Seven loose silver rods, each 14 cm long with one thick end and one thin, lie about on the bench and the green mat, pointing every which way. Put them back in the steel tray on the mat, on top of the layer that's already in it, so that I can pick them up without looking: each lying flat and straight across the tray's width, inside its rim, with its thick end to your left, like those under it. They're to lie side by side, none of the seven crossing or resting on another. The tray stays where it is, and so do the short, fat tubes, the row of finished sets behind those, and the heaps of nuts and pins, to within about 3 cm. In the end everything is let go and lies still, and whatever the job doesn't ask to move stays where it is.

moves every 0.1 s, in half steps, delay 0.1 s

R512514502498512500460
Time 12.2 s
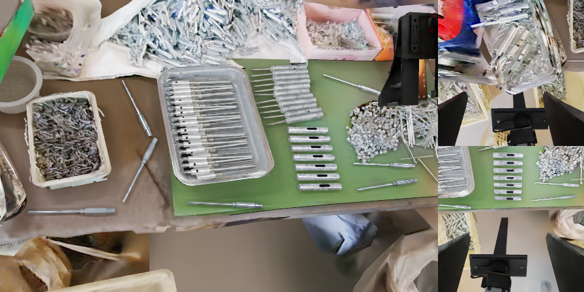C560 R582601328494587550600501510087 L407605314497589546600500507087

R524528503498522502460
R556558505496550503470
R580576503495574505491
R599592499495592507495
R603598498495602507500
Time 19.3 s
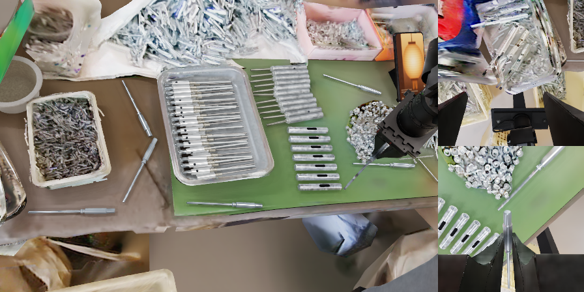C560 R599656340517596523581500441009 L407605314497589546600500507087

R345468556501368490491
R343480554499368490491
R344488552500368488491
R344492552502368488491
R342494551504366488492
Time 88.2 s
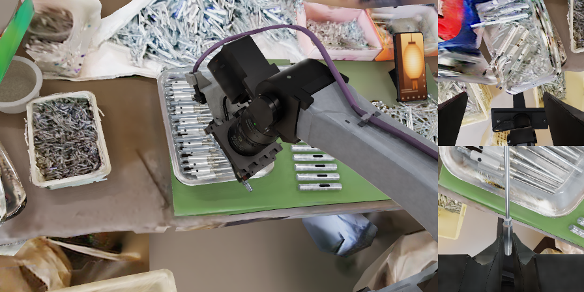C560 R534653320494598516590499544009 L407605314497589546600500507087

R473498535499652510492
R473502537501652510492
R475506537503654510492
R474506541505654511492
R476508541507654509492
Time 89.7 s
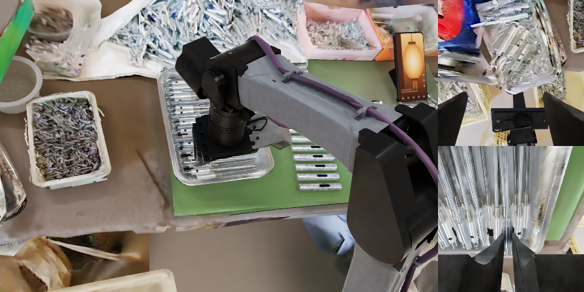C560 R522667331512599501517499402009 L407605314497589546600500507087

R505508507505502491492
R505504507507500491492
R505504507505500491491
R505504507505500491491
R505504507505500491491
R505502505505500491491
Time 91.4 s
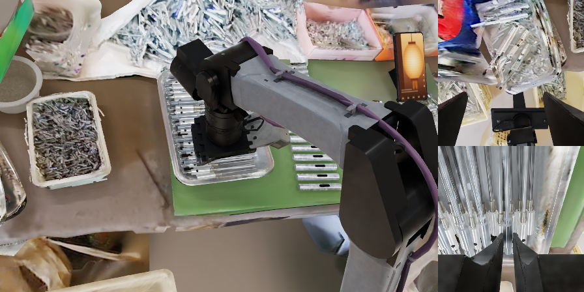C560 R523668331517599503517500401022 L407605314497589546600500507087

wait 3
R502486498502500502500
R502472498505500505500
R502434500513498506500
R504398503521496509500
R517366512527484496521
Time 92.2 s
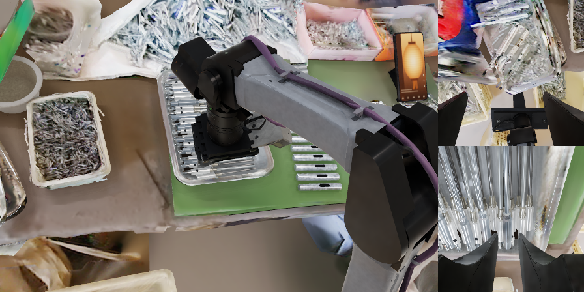C560 R524663331516599506517504402023 L407605314497589546600500507087

R523348527533474482521
R529344542540460469533
R538346545546454460522
R539374540540460461534
R536400533535468468522
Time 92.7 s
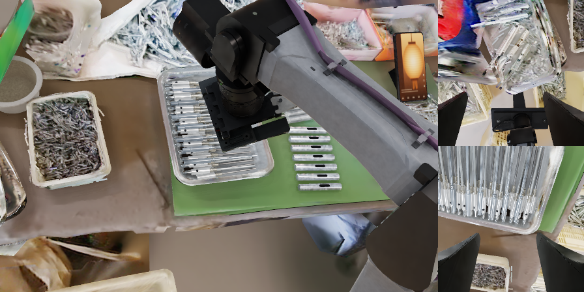C560 R528636335528591530538518409074 L407605314497589546600500507087

R527436524523478479512
R518458513512486487500
R511468508507492493500
R505472505506494497500
R503476506506496499500
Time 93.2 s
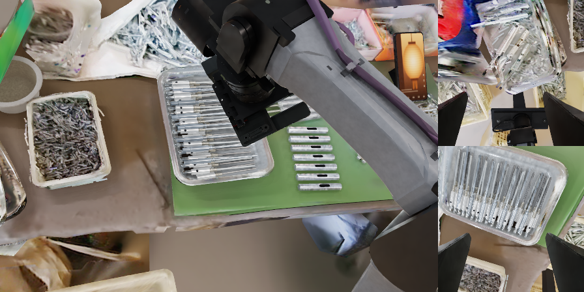C560 R531631337534586538546520414086 L407605314497589546600500507087

R501478504506496501500
R502480502504496501500
R502486500
R502490500
R500494500
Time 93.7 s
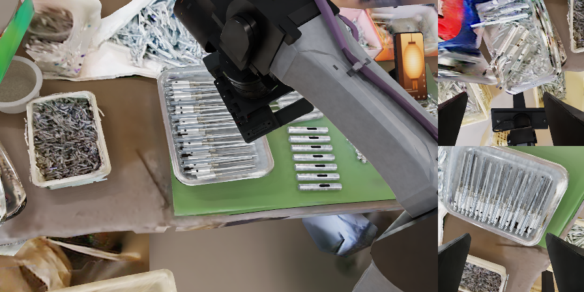C560 R532629338533585541548522415086 L407605314497589546600500507087

hold
hold
hold
hold
hold
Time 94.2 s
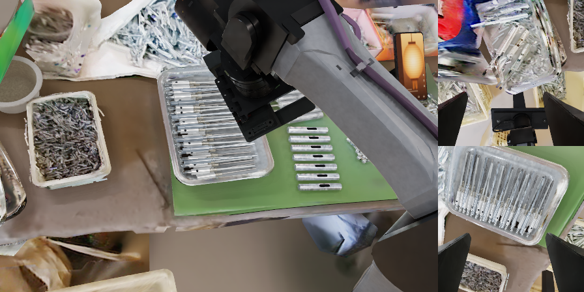C560 R532628338533585541548522415086 L407605314497589546600500507087

hold
hold
hold
hold
hold
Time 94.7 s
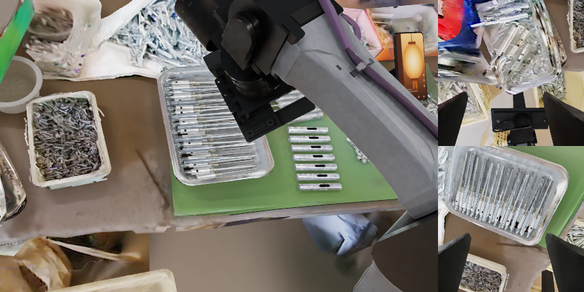C560 R532628338533585541548522415086 L407605314497589546600500507087

hold
hold
hold
hold
hold
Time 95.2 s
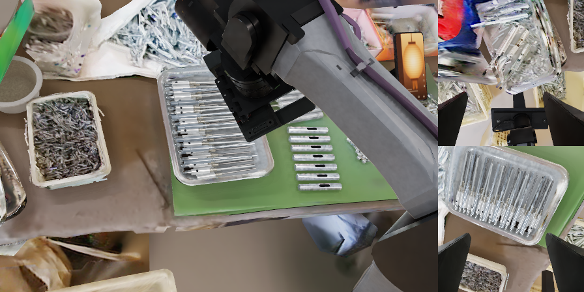C560 R532628338533585541548522415086 L407605314497589546600500507087

done
